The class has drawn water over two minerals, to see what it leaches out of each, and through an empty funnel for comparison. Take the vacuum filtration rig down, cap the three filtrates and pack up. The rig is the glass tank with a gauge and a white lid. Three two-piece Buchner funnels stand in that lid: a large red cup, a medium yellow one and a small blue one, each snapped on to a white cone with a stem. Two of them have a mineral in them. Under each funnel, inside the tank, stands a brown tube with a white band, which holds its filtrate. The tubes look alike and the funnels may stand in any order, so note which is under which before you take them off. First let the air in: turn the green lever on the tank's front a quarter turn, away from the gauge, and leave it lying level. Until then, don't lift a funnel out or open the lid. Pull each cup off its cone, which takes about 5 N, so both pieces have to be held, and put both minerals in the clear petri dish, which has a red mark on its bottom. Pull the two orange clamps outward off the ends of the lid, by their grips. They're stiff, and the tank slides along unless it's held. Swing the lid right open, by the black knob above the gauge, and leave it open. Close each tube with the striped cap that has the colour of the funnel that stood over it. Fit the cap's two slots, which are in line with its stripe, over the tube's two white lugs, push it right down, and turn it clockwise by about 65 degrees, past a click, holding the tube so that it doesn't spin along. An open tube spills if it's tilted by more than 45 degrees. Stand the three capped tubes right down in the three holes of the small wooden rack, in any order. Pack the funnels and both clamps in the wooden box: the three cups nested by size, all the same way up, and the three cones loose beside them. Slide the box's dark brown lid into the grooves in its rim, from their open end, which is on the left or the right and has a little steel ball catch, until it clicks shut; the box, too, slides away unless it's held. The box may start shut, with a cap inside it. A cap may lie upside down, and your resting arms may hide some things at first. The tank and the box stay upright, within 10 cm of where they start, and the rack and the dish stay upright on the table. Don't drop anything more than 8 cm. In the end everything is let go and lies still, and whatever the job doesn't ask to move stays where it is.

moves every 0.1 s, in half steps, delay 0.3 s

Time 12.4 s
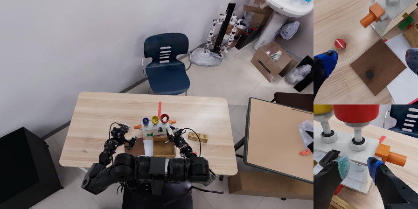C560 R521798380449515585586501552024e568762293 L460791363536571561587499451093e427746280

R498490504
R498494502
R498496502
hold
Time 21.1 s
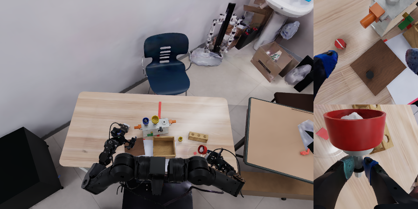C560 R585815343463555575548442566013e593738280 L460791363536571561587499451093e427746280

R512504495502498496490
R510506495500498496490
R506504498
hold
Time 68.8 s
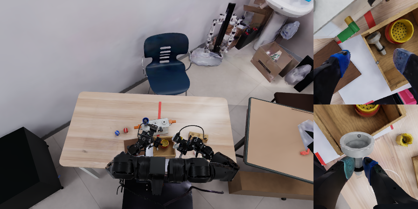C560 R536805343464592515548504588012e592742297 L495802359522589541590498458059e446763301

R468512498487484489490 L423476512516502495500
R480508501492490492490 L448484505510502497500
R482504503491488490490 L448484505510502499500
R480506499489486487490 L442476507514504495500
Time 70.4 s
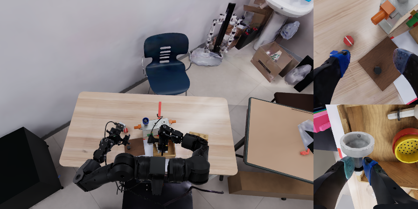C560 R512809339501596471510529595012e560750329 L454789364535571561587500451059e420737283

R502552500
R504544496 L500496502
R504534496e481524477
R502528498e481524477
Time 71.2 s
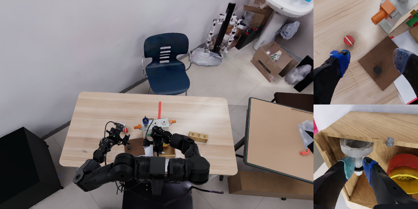C560 R509822339512594467503533594012e545751330 L454789364535571561587500451059e420736283

R500512496
R502516498
R502518496
R504510496e489510489
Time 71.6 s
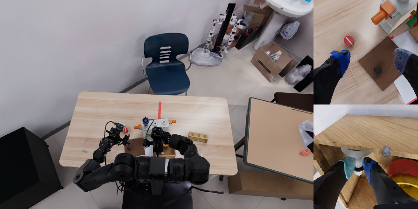C560 R508825340511594467504533594012e543752329 L453789364535571561587500451059e420736283

R502504496e493510488
R498502496
hold
hold
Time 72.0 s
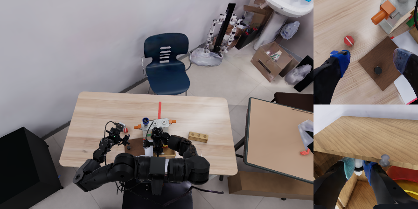C560 R509827340511594467504532595012e541753328 L453789364535571561587500451059e420736283

hold
hold
hold
hold
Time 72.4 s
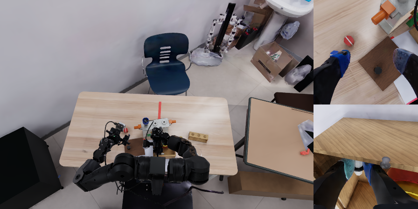C560 R508827340511594467504533594012e541753327 L453789364535571561587500451059e420736283

hold
R502500500498500500514
R502500500500500500511
R500500500500500500509
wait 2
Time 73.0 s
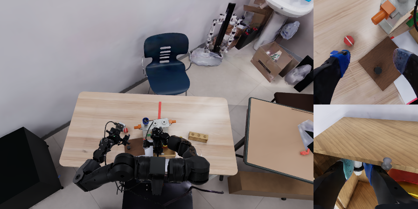C560 R509827339511594467504533594018e541753327 L453789364535571561587500451059e420736283

hold
R500488500
R500478500
R498456502
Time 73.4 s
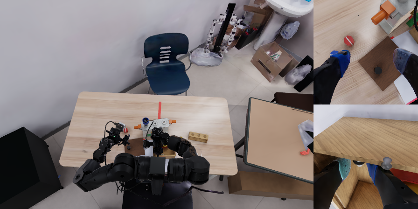C560 R509827339512594467504533594023e541753327 L453789364535571561587500451059e420736283

R496440502502502502500
R494432506509506512500
R499434510513508515500
R502440508517512519500
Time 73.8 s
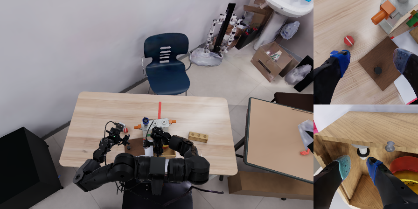C560 R509821338512593465505534594023e545753328 L453789364535571561587500451059e420736283

R498444506521514525500
R494446502524516531500
R494448500522518531500
R494448498522518529500
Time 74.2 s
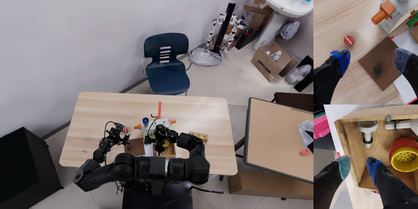C560 R509809339499596473510527596023e557750329 L453789364535571561587500451059e420736283

R496448500522518529500
R494448500522518531500
R496450502522518529500
R491460511522518529500e542488470
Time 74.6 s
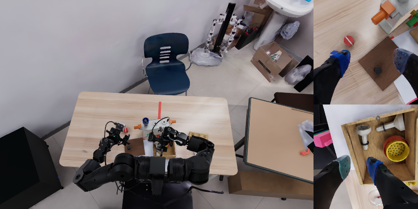C560 R508799340477597490519514597023e570749324 L453789364535571561587500451059e420736283

R487470519522518529500e532492470
R484484531522518527500
R478492537520520529500
R478498543520520529500
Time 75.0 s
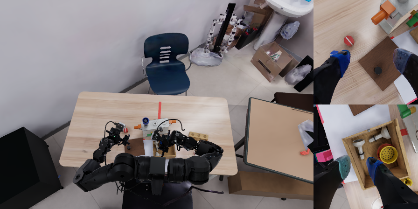C560 R506790342458590509530504595023e579748318 L453789364535571561587500451059e420736283

R480500545520520527500
R483504547519522525500
R481502547520520527500
R478502545520520527500
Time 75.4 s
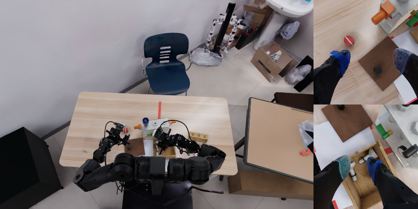C560 R501787350442576529542498591023e581749312 L453789364535571561587500451059e420736283

R480502545520520527500
R478502543520520527500
R481504547520522527500
R480506545518520527500
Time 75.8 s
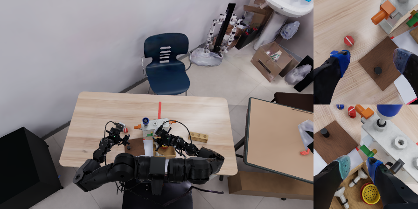C560 R497787360434558548555494583023e579752309 L453789364535571561587500451059e420736283

R482508543517520525500
R491508527511512513500
R495518514511512515500
R495520518517516521500e461524476
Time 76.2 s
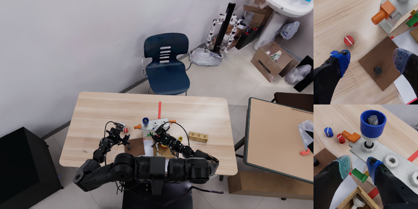C560 R492786370433537564567495574023e573757306 L453789364535571561587500451059e420736283

R496528508509512514500
R498524506505508510500
R501516510509508510500
R498520506506506508500
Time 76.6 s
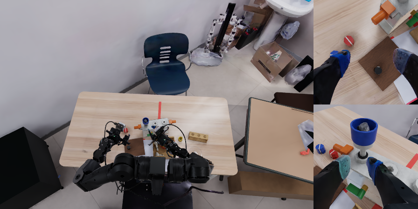C560 R490788373435521573575497567023e567761304 L453789364535571561587500451059e420736283

R498520502504506508500
R498514504504506506500
R494512504
R494508508502502502500
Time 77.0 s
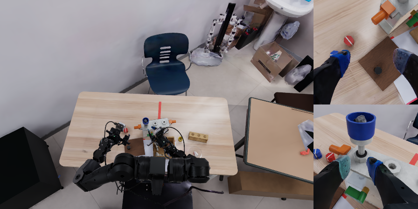C560 R490791375438513577578499563023e563763303 L453789364535571561587500451059e420736283

R497504510
R498500508
R498496506
R498496506
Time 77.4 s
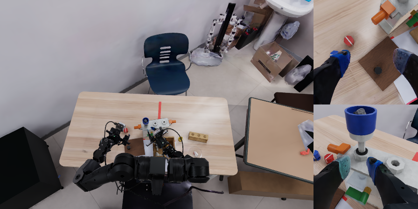C560 R489794375440511579579500561023e559764302 L454789364535571561587500451059e420736283

R498494506
R500494504
R500496504
R500496502
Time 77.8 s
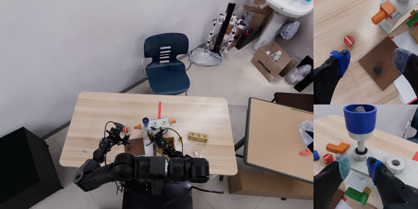C560 R489794376440511579580500561023e559764303 L454789364535571561587500451059e420736283

hold
hold
hold
R495502512
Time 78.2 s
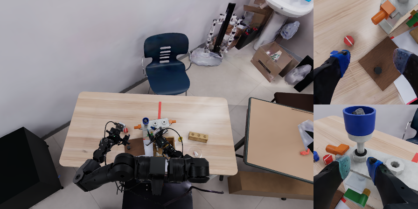C560 R489794376440511579580500561023e558764303 L454789364535571561587500451059e420736283

R487502523
R483502527
R485502523
R489504519
R491502517
R493504514
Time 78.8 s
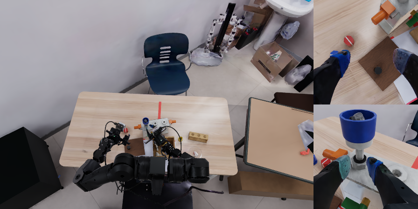C560 R487794380439510579579499561023e555764306 L454789364535571561587500451059e420736283

R494502508
R494502506
R492502508
R492502508
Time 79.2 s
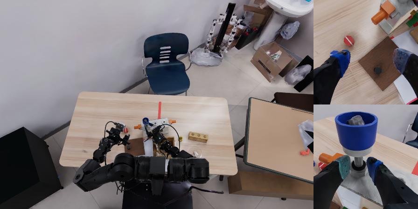C560 R485794383439510579579499561023e552764308 L454789364535571561587500451059e420736283

R496502506
R498502504
hold
hold
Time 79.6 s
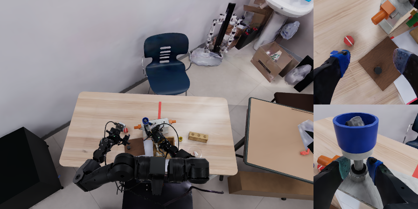C560 R484794384439510579579499561023e551764310 L454789364535571561587500451059e420736283

R500500500500500502477
R500500500500500502477
R500498500500500502486
R498498502500500502486
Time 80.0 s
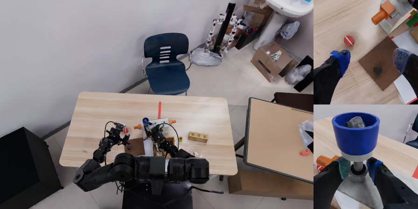C560 R484794385439510579579499561019e550764310 L454789364535571561587500451059e420736283

R498498502500500502486
hold
hold
hold
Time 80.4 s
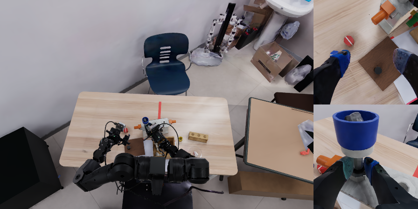C560 R484795385439510579579500561014e550764310 L454789364535571561587500451059e420736283

hold
R500498500502500502490
R500496498504500504490
R500494498506500506490
R502494498508502506490
R502480498506502504490
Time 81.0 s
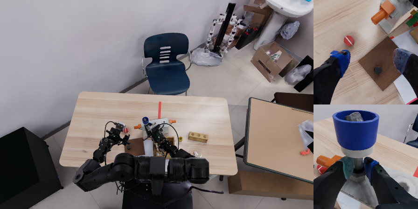C560 R484795385439509579579500561014e550764310 L454789364535571561587500451059e420736283

R502468498
R502460498
R502462496
R504484496
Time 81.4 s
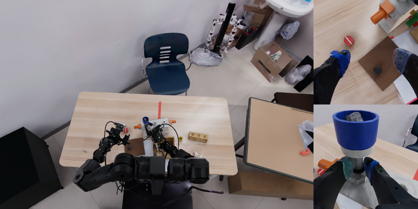C560 R484792385440505580580501561014e550764310 L454789364535571561587500451059e420736283

R506502496
R506510494
R506510494
R506510496
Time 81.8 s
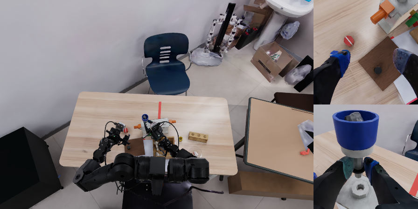C560 R483784385439502579579501561014e553764309 L454789364535571561587500451059e420736283

R504508498
R502506498
R502504498
hold
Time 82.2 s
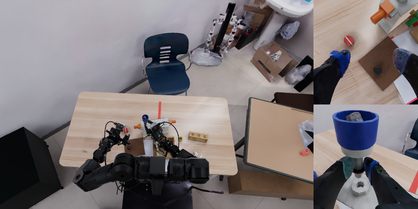C560 R483785385439502579579501561014e553764309 L454789364535571561587500451059e420736283

hold
hold
hold
R501498486498500498490
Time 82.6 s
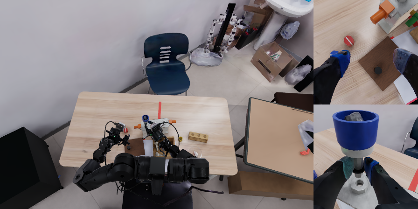C560 R484786385440503580580501560014e554764308 L454789364535571561587500451059e420736283

R505496474496500496490
R515494451494498494490
R525494437494498492490
R517494453496498494490
R528502466498498492490
R551508473499498488490
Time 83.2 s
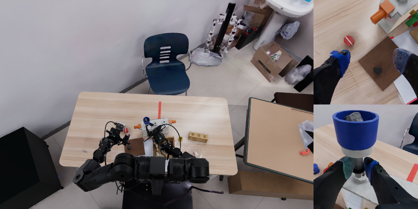C560 R487785379441508580580499560014e559764305 L454789364535571561587500451059e420736283

R559518473499498486490
R559520477499498484490
R561518481499498484490
R567520482499498484490
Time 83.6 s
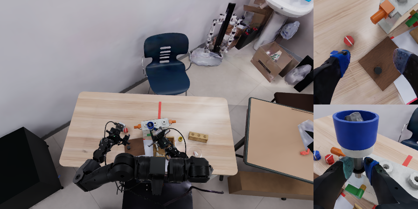C560 R495787372440514579579494561014e568762299 L454789364535571561587500451059e420736283

R545514489499498490490
R543512490499498490490
R553514485501498488490
R571522484501498482490e535472474
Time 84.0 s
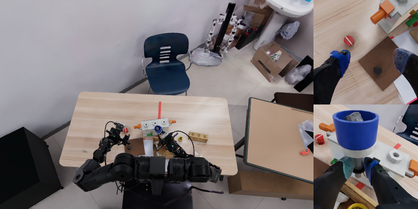C560 R507792368442522578578486561014e577757296 L454789364535571561587500451059e420736283

R547514487499498488490e521482479
R545510489499498490490
R553514487501498488490
R571522486501498482490
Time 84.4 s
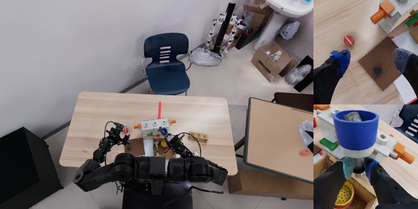C560 R518795365444528578575478562014e583753293 L454789364535571561587500451059e420736283

R547516489499498488490
R551518489499500488490
R559518485499498486490
R573526484499498482490
